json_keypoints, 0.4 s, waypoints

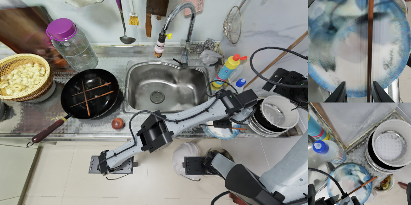R 217 -394 334, 45 -33 -83, -60 -80 0, 98. L 197 -287 98, 6 -32 -95, -99 9 -9, 28. Camera 4 8 709, 42 2 -91, 1 -100 -2
{"right": {"points": [162.5, -353.7, 433.2, 252.0, -346.4, 334.1, 181.2, -440.9, 333.5]}, "left": {"points": [189.5, -248.8, 211.3, 173.0, -284.5, 95.5, 220.7, -288.9, 100.0]}}

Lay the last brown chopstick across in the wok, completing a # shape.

{"right": {"points": [162.5, -353.9, 433.2, 251.9, -346.3, 334.0, 181.2, -441.0, 333.5]}, "left": {"points": [180.6, -253.1, 219.7, 164.2, -290.4, 104.2, 212.2, -295.6, 109.2]}}
